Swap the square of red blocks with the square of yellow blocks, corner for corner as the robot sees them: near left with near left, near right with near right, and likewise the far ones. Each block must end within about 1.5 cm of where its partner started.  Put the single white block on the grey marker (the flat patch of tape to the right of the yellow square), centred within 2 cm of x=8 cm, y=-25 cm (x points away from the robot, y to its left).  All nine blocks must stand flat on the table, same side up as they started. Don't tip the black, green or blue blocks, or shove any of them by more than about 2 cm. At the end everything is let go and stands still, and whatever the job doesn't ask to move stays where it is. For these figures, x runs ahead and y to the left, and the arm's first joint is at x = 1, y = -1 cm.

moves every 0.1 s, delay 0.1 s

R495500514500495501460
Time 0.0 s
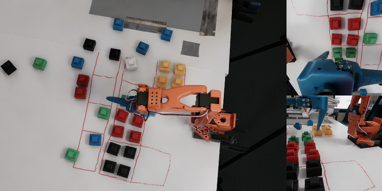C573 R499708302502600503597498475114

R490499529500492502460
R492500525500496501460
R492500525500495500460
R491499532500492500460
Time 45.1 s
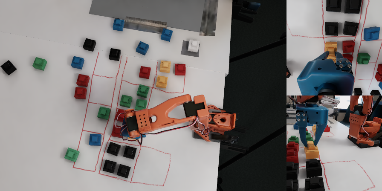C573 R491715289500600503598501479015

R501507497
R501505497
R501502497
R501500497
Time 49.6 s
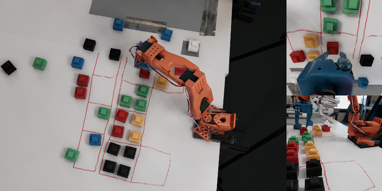C573 R500717338501600502598499482027

R503501502
R503501501
R503501501
R502500502
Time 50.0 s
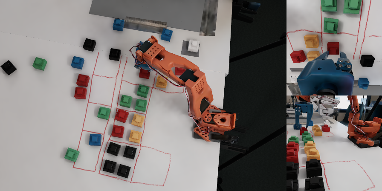C573 R501717338502600502598498482027

R501500501
hold
hold
hold
R499500500500499500479
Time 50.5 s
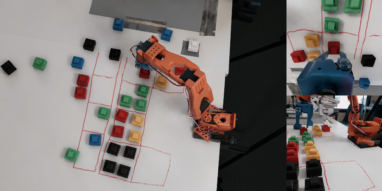C573 R501717338502600502598498482027

R497500501500499500479
R497500501500500500488
R497501500500500500492
R498488500500500500492
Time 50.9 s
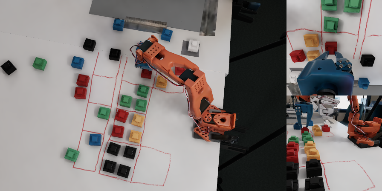C573 R500717339502600502598499483015

R500476499499500500492
R507473498
R513476496501501501490
R523482493
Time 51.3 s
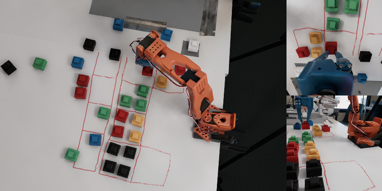C573 R503708338502600502598499482015

R532491489500501500490
R526494492
R524499492501502501490
R528503489
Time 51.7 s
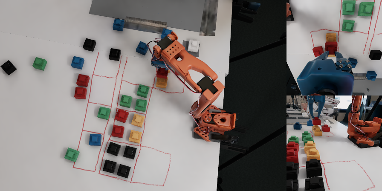C573 R515706334503600500598497481015

R524502491501502501490
R517508494
R512512494
R510511494
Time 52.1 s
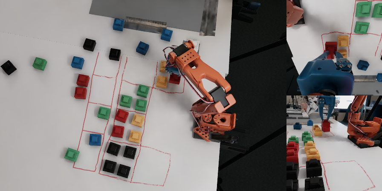C573 R523710330503600500598497479015

R505510498
R502510500
R501509500
R501508499499501499490
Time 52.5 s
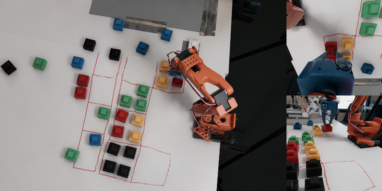C573 R524713330502600502598499479015

R501507499
R501508499
R501508499
R501505499
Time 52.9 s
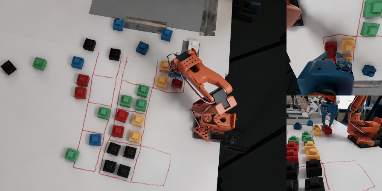C573 R524716330502600502598499479015

R501502499
hold
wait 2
R502500499500500500514
R504499498500500500513
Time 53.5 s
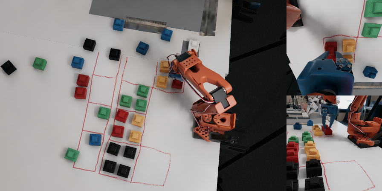C573 R525717330503600501598498478016

R503490499500500500510
R500481500
R491482502502497501500
R483485504502495501500
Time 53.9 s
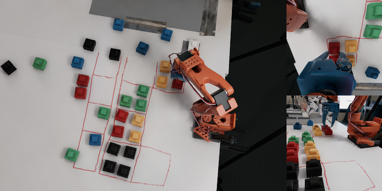C573 R525713330503600500597497478026

R480492502501495501500
R479499500501494500500
R480503499500494500500
R483505500500496500500
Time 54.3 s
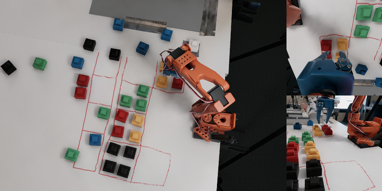C573 R519712330504600500599496485026

R485505500501496501500
R491503500
R495503499
R496505500
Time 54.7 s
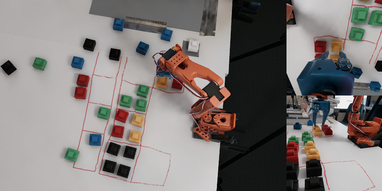C573 R515713331502600501599498488026

R497507499
R498507498
R498507497
R498507498
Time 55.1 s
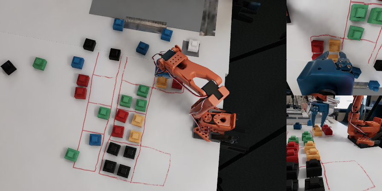C573 R514716331501600503599499488026

R498504498
R499502497
R498501498
R498500498
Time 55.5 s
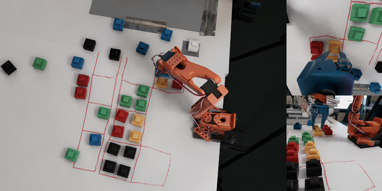C573 R515717331502600502599498488026

R498500498
R498500498
hold
hold
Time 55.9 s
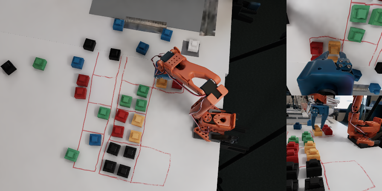C573 R514717331502600502599498488026

hold
hold
R498500500500500500480
R497500501500500500480
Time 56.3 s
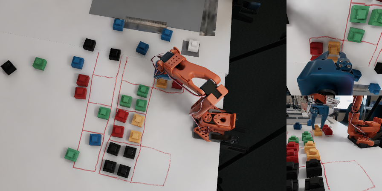C573 R514717331502600502599498488019

R496499501500500500488
R497501500499500499492
R497488500499500499492
R498475500499500500492
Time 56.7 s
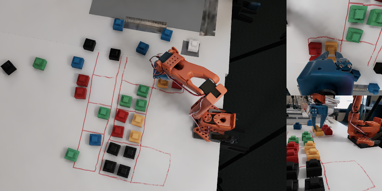C573 R513716330504600500599496488015

R491473505501501501490
R485476510502502502490
R477487513501503501490
R473497514500504500490
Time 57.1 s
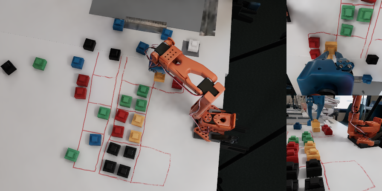C573 R507707334501600502599499484015

R483501508
R489508505499501499490
R489512506500502500490
R490512505
